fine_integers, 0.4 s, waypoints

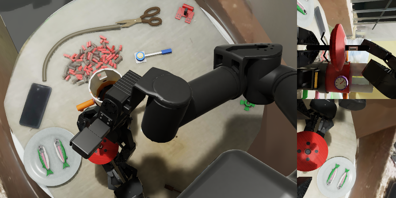R 303 90 188, -13 48 -87, 97 26 0, 108. L 299 87 96, 100 -9 0, -9 -100 0, 12. Camera 182 20 1005, 17 -13 -98, -61 -79 0
30305,9000,18798,-16446,-21392,-4388,10799,29867,8656,9634,21780,-966,21773,1177

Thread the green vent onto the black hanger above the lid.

30201,4830,25601,-16366,-19966,-6138,6822,29868,8657,9634,21787,-945,21776,0
